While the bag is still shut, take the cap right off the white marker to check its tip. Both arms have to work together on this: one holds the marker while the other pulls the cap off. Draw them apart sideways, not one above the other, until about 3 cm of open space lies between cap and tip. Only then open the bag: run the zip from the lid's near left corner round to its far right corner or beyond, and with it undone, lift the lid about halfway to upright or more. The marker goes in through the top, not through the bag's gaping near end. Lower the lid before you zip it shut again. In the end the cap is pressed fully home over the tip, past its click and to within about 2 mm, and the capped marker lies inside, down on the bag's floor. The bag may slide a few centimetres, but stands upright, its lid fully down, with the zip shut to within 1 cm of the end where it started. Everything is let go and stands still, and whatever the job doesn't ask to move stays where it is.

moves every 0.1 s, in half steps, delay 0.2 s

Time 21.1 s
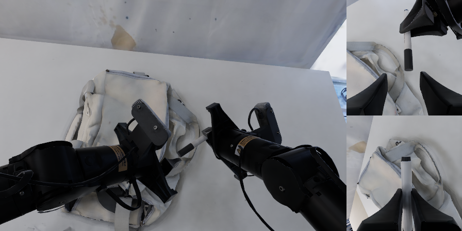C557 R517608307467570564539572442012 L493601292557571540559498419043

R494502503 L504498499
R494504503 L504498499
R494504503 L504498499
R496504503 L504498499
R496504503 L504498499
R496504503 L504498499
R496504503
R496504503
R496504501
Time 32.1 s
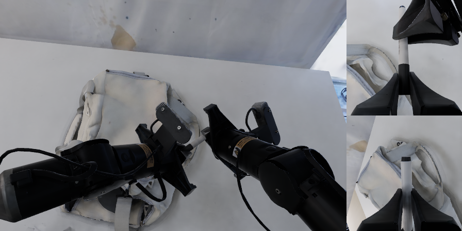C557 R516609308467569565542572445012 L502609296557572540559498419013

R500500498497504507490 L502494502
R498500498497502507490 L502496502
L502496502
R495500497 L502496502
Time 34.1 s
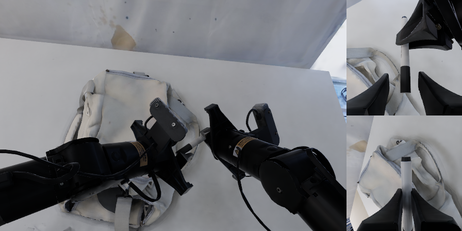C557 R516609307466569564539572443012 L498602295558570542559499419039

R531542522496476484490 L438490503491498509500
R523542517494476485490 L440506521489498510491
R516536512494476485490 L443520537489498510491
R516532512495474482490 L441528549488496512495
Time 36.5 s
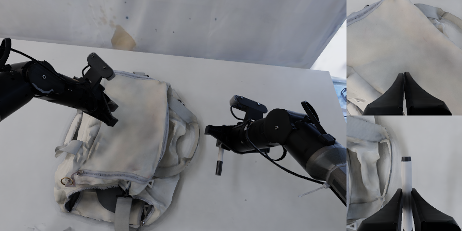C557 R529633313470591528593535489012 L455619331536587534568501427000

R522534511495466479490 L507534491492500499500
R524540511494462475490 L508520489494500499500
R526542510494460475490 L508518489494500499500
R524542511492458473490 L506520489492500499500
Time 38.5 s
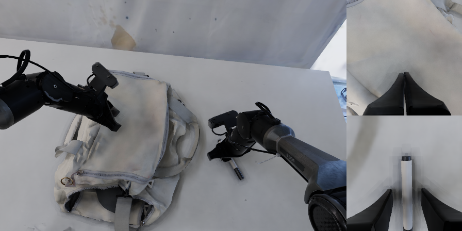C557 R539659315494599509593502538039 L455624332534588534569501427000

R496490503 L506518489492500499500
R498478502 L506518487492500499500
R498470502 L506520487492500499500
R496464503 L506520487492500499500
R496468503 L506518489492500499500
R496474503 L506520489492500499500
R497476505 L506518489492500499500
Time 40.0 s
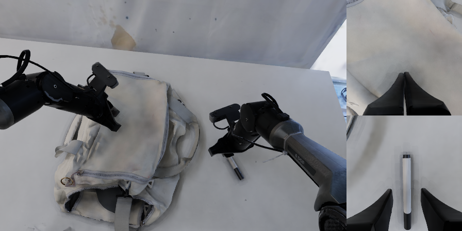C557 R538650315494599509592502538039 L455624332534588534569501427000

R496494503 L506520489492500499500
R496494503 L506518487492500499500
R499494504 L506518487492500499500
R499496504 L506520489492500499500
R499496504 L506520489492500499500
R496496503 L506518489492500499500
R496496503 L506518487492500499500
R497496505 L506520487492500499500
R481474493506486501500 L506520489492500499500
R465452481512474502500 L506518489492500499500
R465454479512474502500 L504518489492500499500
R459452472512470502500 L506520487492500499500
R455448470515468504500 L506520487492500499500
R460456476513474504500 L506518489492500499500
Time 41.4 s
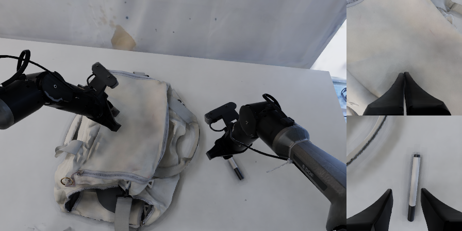C557 R534643312492599514587500550039 L455624332534588534569501427000

R456452476515472504500 L506520489492500499500
R452448473517468504500 L506520487492500499500
R458456478513472504500 L506518487492500499500
R454452476515470504500 L506518489492500499500
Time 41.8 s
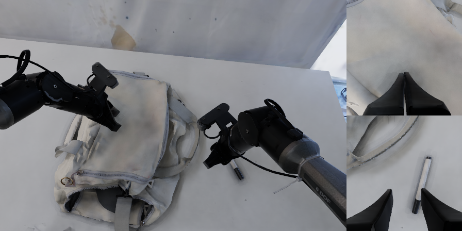C557 R528634307489597520577496563039 L455624332534588534569501427000

R450450473515468506500 L506520489492500499500
R458458476513474504500 L506520487492500499500
R450458473513472504500 L506518487492500499500
R445456470515468504500 L506518489492500499500
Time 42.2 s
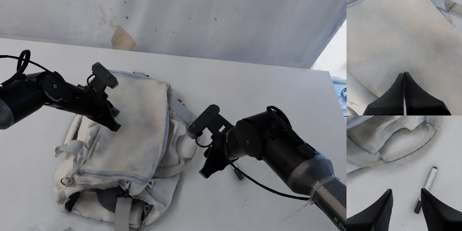C557 R521626303483595526566491575039 L455624332534588534569501427000

R454464476511474504500 L506520487492500499500
R450464475513470504505 L506520487492500499500
R441462472515466504505 L506518489492500499500
R450468479513474504500 L506518489492500499500
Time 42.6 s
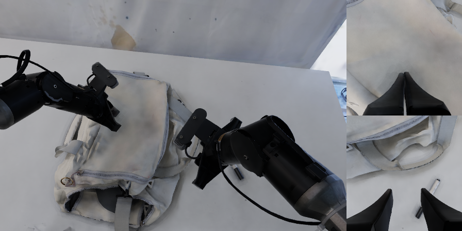C557 R514620299478593530554486583041 L455624332534588534569501427000

R442468478513472506500 L506520487492500499500
R434466477515470506500 L506520487492500499500
R441468484515474506500 L506520489492500499500
R431466484517472508500 L506518489492500499500
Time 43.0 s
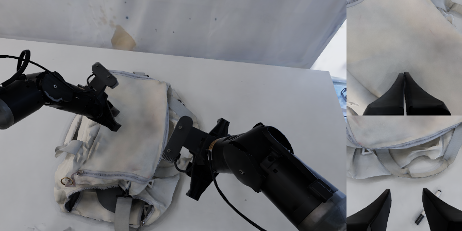C557 R506616294473591531539481590044 L455624332534588534569501427000

R425464483519470507500 L506518487492500499500
R431466486517474508500 L506520487492500499500
R425470485517472508500 L506520487492500499500
R419472486519470507500 L506518489492500499500
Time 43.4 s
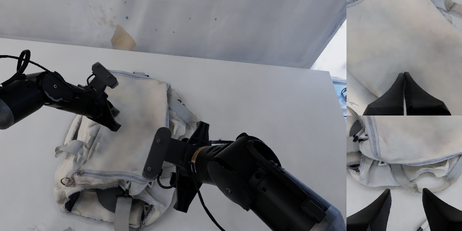C557 R496612290466588532525476594044 L455624332534588534569501427000

R424476489517472506500 L506518489492500499500
R419482488517472506500 L506518489492500499500
R415488488517470504500 L506520487492500499500
R419490488517472504500 L506520487492500499500
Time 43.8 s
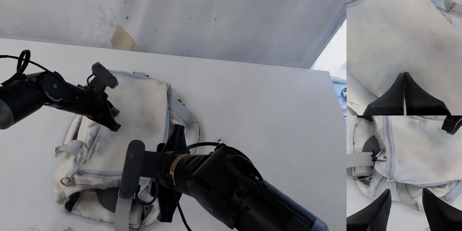C557 R485609286459585533512469594044 L455624332534588534569501427000

R415490488517470506500 L504528489494500499500
R411490487517470506500 L505540491494500499500
R417490488515472506500 L505544491
R413490485517472506500 L505542493
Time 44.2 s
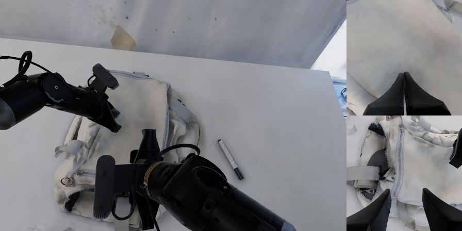C557 R473608283453582533496461592044 L455626332534588533569500428000

R415488486517472506500 L505536493
R417488486515472506500 L505532493
R442490492511480506500 L505524491
R450492493509484505500 L502526490
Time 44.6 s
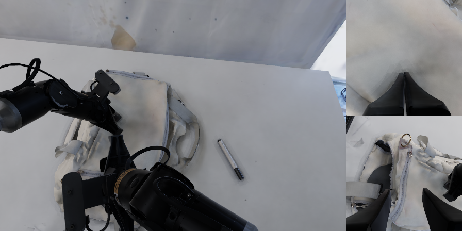C557 R461608280447579531483454587044 L456630332535588533569500428000

R454492493507486505500 L502528488494502501500
R452492493507488507500 L500530488492502501500
R456492492507488507500 L500532488492500501500
R461492494505490507500 L500534486492500501500
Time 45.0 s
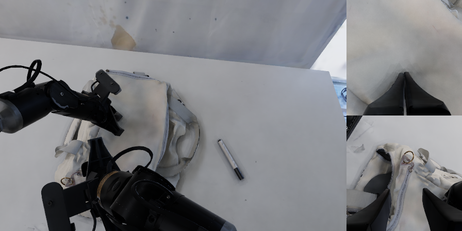C557 R455607279445578530475450583044 L456630332535587534569501427000

R465492495505492505500 L498534486490500501500
R467492497503492506500 L498536486490500501500
R467494497503492506500 L498538484490500501500
R469494496503492506500 L498538484490500503500
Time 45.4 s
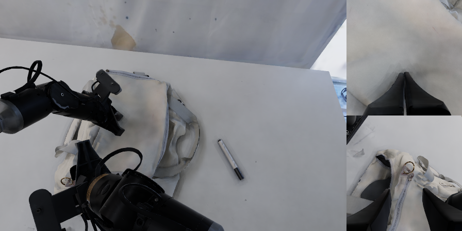C557 R451607278443577529472448581044 L456630333536587535569501427000

R473494496503494506500 L496538484488500504500
R477494497501496506500 L495538482488500504500
R482494499 L495538482488502504500
R484494500 L495538482488502504500
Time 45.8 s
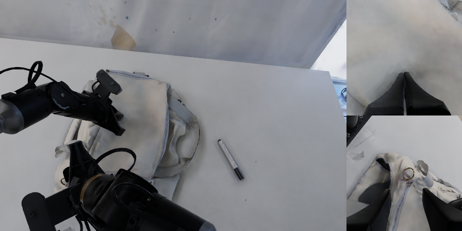C557 R449607278442576529469447579044 L457630333536586536569501427000

R486494500 L495538482488500504500
R486494500 L495538482488500504500
R486494500 L495538482488500504500
R486494500 L495538482488500504500
R486494500 L495538482488500504500
R488494500 L495538482488500504500
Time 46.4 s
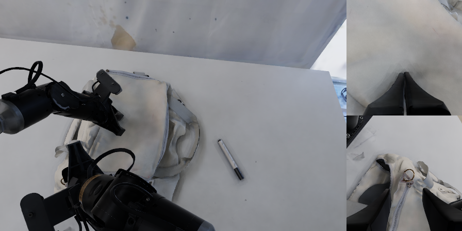C557 R449607278441576528469447579044 L457630333536586536569501427000

R492496499 L495538482488502504500
L495538482488502504500
L495536482488500504500
L495536482488500504500
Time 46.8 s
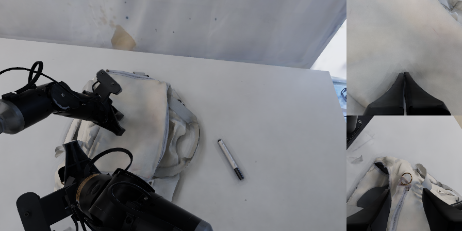C557 R448606278440575528470446579044 L457630333536586536569501427000

L495536482488500504500
L495536482488500504500
L495536482488500504500
L500528486488500504500
L506520487488500504500
L504516489488500502500
L501512492488502504500
L497502496490502503500
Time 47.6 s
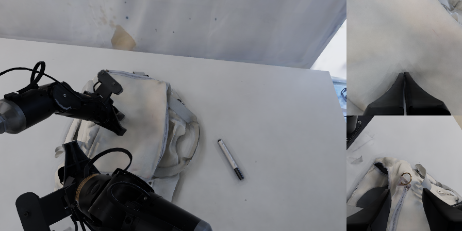C557 R447606278440575528470446579044 L458631333536587535569501428000

L496500499492502501500
L496496499494500501500
L494494501
L494492503
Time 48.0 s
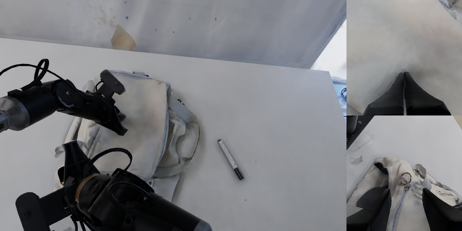C557 R447606278440575528470446579044 L458631333535588532568500427000

L495488505
L495486507
L495486507
L497486507
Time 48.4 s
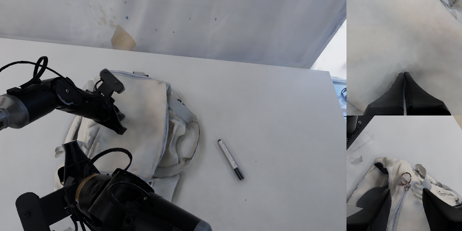C557 R447606278440575528470446579044 L457630333535588531568499427000

L499486506
L499488504
L498490502
L498492502
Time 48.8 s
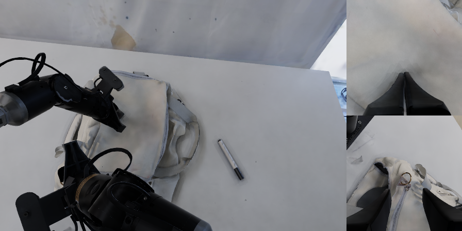C557 R447606278440575528470446579044 L457629334534589531568499427000

L498492502
L498492502
L500492502
L500492502
L500494500
L500496500
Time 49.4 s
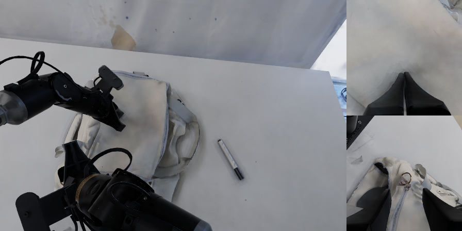C557 R447606278440575528470446579044 L457629334535589531568499427000

hold
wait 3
L500496500
hold
hold
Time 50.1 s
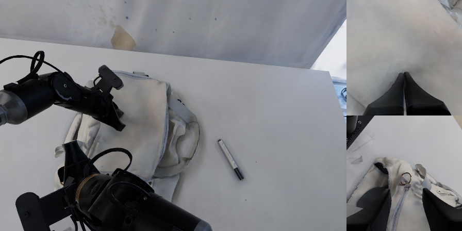C557 R447606278440575528470446579044 L457629334535589531568499427000

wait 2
L497504496
L497510490
L496516486
L496520486
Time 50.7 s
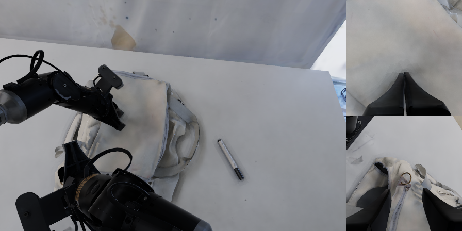C557 R447606278440575528470446579044 L457629334535589530568498427000

L499510492
L501514492
L499520490
L499520490
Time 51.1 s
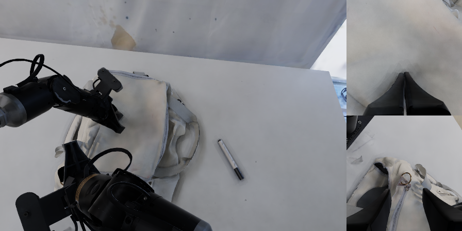C557 R447606278440575528470446579044 L456630333535589531569498427000

L499526490
L498530488
L498530486
L498530486
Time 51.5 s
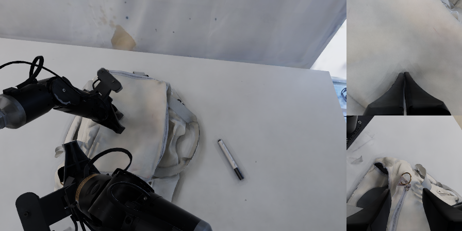C557 R447606278440575528470446579044 L457630333536588533569499428000

L496528486
L496528486494502503500
L496528484494502503500
L496528484494502503500
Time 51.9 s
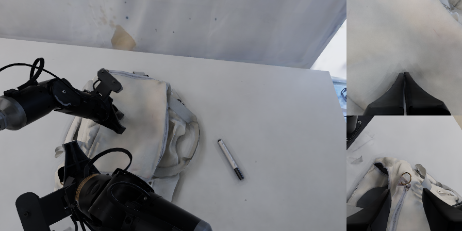C557 R447606278440575528470446579044 L457630333536587534569500428000

L494528485494500503500
L494528485492500503500
L494528485492500503500
L494528485492502503500
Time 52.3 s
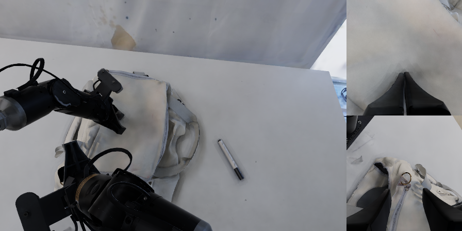C557 R447606278440575528470446579044 L457630333536587534569500427000

L494528485492502503500
L494526485492502503500
L494526485492500503500
L494528485492500503500
R487518510 L496526486492500503500
R474534518500502500500 L497526490494502503500
R465546523498504500500 L497526490492502503500
R463550524 L496526488492502503500
R469540521 L496526488492500503500
R474530516 L496526488494502503500
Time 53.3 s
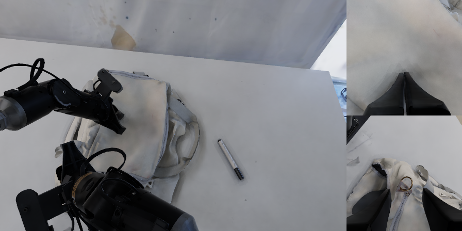C557 R442613281440575528470447579044 L457630334536587534569500427000

R478524513 L496526488494502503500
R478522513 L496526488494502503500
R485514510 L496526488492500503500
R493506505 L496526488492500503500
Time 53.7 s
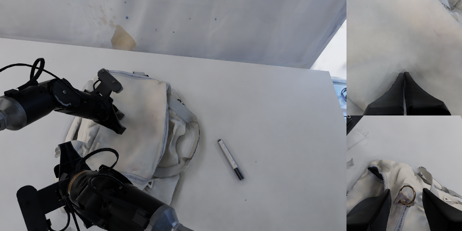C557 R438618283440575528471447580044 L457630334536587534569500427000

R498500502500502502460 L496526488492500503500
R500498500500502502460 L496526488494502503500
R500498500500502502471 L496526488494502503500
R502498500500502500474 L496526488494502503500
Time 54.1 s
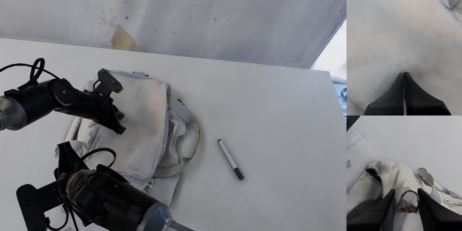C557 R437619284440575528471447580027 L457630333536587534569500427000

R502500500500502500474 L496526488492500503500
R502500500500502500474 L496526488492500503500
R511496494 L496526488492500503500
R521492489 L496526488494502503500
